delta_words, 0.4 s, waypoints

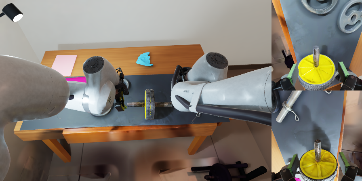R 202 690 503, -11 95 28, 3 28 -96, 88. L -62 692 507, 20 93 30, -4 -30 95, 88. Camera 859, -1 78 63, 100 1 0

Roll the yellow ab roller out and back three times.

R right 4 up 2 near 2 tipaway 0 L left 5 down 2 near 9 tipnear 1 cw 1 tipleft 1 close 1
